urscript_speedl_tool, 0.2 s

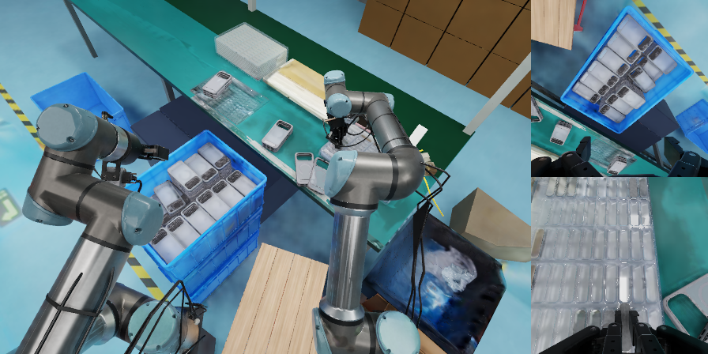R 342 974 809, 24 94 -25, -70 -1 -71, 13. L -293 618 465, 4 88 48, -100 1 6, 88. Camera 1039, 2 84 55, 100 -3 0

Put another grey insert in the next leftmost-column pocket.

speedl(in_tool([-0.009, 0.000, -0.005, 0.00, 0.00, 0.00]), a=5) # right
rq_move(220) # right
speedl(in_tool([0.000, 0.000, 0.000, 0.00, 0.00, 0.00]), a=5) # left
rq_move(0) # left
